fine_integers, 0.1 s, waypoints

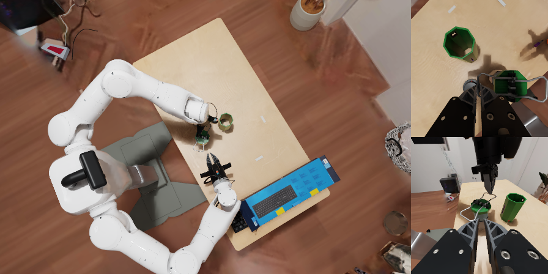R 443 -98 170, 7 86 -50, 100 -8 0, 11. L 496 60 151, 16 -8 -98, -63 -78 -4, 3. Camera 388 -162 1407, 6 12 -99, 90 -43 0
44275,-9786,16987,-16575,-15316,-9570,1122,49621,5998,15135,29266,-10421,2736,314

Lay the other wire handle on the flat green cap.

44263,-9776,16972,-16587,-15324,-9565,980,49747,6010,15179,29317,-10576,2728,0
